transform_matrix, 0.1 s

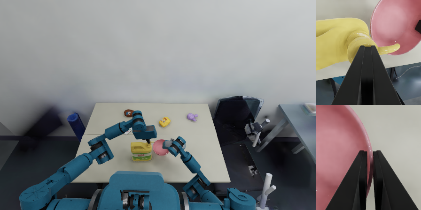R 493 -158 129, 34 14 -93, 0 -99 -15, 5. L 480 -2 236, 1 -21 -98, -2 -98 21, 0. Camera -121 -49 1255, 68 -1 -73, 2 -100 3
right matrix: 0.941 0.003 0.339 0.493 -0.046 -0.989 0.138 -0.158 0.336 -0.146 -0.931 0.129; gripper: 0.005
left matrix: 1.000 -0.016 0.007 0.480 -0.014 -0.977 -0.212 -0.002 0.010 0.212 -0.977 0.236; gripper: 0.000

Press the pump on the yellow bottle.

right matrix: 0.941 0.003 0.338 0.493 -0.046 -0.989 0.138 -0.158 0.335 -0.146 -0.931 0.129; gripper: 0.000
left matrix: 1.000 -0.016 0.007 0.480 -0.014 -0.977 -0.213 0.000 0.010 0.213 -0.977 0.232
